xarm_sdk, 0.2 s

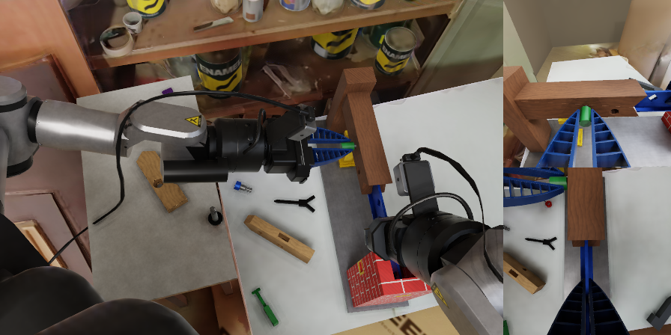R 435 -48 133, 30 37 -88, 76 -64 -1, 4. L 493 87 139, 74 -63 -22, -65 -76 -2, 15. Camera 152 -21 775, 29 28 -91, 69 -72 0
right.set_servo_cartesian([435.2, -47.7, 132.5, -179.2, -28.5, 49.5])
right.set_gripper_position(33)
left.set_servo_cartesian([493.3, 86.6, 138.8, -176.0, -77.0, -44.6])
left.set_gripper_position(124)

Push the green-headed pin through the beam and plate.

right.set_servo_cartesian([435.0, -47.5, 132.6, -179.2, -28.5, 49.5])
right.set_gripper_position(0)
left.set_servo_cartesian([496.2, 84.3, 139.8, -175.8, -77.1, -44.6])
left.set_gripper_position(0)
